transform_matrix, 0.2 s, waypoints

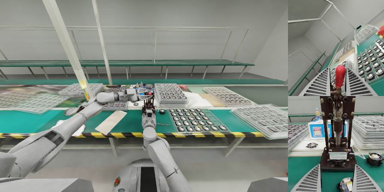R 458 -17 72, 93 -4 -35, -4 -100 -1, 74. L 478 -24 272, 37 -93 -8, -69 -21 -69, 34. Base. Camera -121 25 597, 86 0 -50, 0 -100 0
right matrix: 0.354 -0.044 0.934 0.458 -0.022 -0.999 -0.039 -0.017 0.935 -0.007 -0.355 0.072; gripper: 0.074
left matrix: -0.622 -0.690 0.370 0.478 -0.314 -0.213 -0.925 -0.024 0.717 -0.692 -0.084 0.272; gripper: 0.034
base: 0.000 0.000 0.000

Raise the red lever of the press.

right matrix: 0.354 -0.044 0.934 0.458 -0.023 -0.999 -0.039 -0.016 0.935 -0.008 -0.355 0.072
left matrix: -0.405 -0.839 0.365 0.491 -0.239 -0.288 -0.927 -0.022 0.883 -0.463 -0.084 0.289; gripper: 0.035
